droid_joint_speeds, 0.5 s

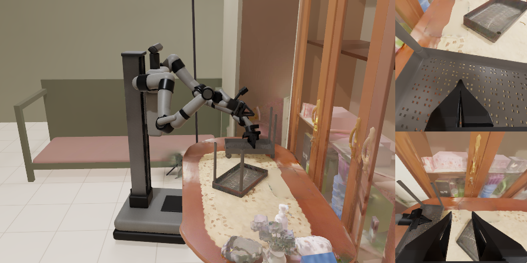R joints -7 36 27 -130 41 67 -8, 600 -334 318, 90 11 -42, 14 -99 4, 40. L joints -35 -16 -19 -39 -22 11 -50, 638 -139 50, 21 -73 -65, -96 -27 -1, 0. Torso joints 504. Base. Camera 506 -2061 842, -10 93 -34, 99 11 0

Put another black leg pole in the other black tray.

[-0.23, -0.42, -0.17, -0.07, -0.35, 0.23, -0.07, 0.55, 0.00, -0.01, 0.03, 0.00, -0.03, 0.00, -0.01, 1.00, 0.000, 0.000, 0.000, 0.000]
